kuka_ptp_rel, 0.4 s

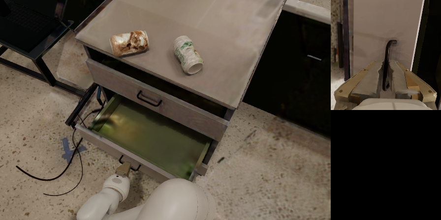R joints -6 70 70 131 -143 96 35, 469 42 377, 87 16 -46, 45 8 89, 3. Camera 279 -222 1330, 45 23 -86, 45 -89 0

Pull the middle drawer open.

PTP_REL {A1 -1.87, A2 1.07, A3 1.23, A4 -0.49, A5 -1.25, A6 -0.82, A7 -2.52}
GRIP(0.0)
